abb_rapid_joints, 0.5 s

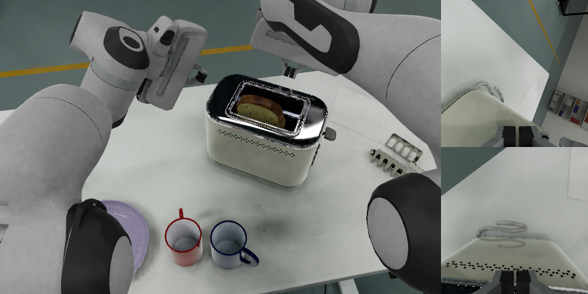R joints 0 36 1 -70 8 101 74, 715 -211 208, -8 15 -99, -50 -86 -9, 2. L joints -7 47 -5 -66 -56 115 36, 759 -16 178, 5 -81 -58, 37 -53 76, 3. Camera 138 26 770, 57 -8 -81, -14 -99 0
T_ROB_R: MoveAbsJ [-0.1,35.6,1.2,-69.6,8.1,100.6,73.9], vmax, fine, tool0;
T_ROB_R: g_MoveTo 2.1;
T_ROB_L: MoveAbsJ [-6.8,46.8,-5.1,-66.4,-55.9,115.3,36.3], vmax, fine, tool0;
T_ROB_L: g_MoveTo 2.8;

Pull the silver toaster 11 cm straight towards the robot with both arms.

T_ROB_R: MoveAbsJ [0.2,35.4,1.1,-76.3,8.4,107.2,74.2], vmax, fine, tool0;
T_ROB_R: g_MoveTo 0.0;
T_ROB_L: MoveAbsJ [-9.2,50.2,-5.8,-63.5,-55.6,117.1,35.8], vmax, fine, tool0;
T_ROB_L: g_MoveTo 0.0;
